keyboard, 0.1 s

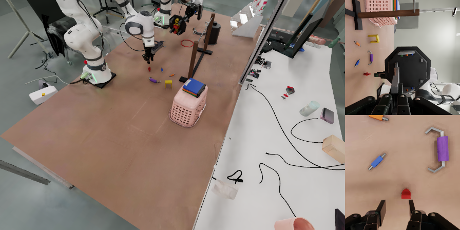R -132 776 1072, 2 100 5, -54 5 -84, 42. L 131 582 1377, -42 10 -90, -4 -99 -9, 6. Camera 871, 5 81 58, 100 -6 0

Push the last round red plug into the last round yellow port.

R> a2 f1 s1 L> x6
